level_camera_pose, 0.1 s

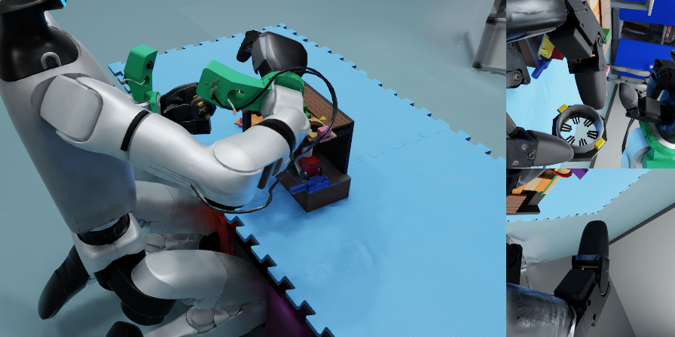R -18 395 759, -40 66 63, -10 -72 69, 50, tips 3 55 128, 0 115 121, -42 46 51. L -93 443 741, 36 -38 -85, -87 19 -45, 32, tips -5 -69 129, -7 -109 124, -46 -48 60. Camera 655, 0 62 79, 100 0 0
R495599440460566563490428569050t500500500i500500500m500500500 L477611435536462415413519455032t500500500i500500500m500500500

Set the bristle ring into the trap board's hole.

R491595438446553565495421561057t500501500 L477601437533445423418523448000
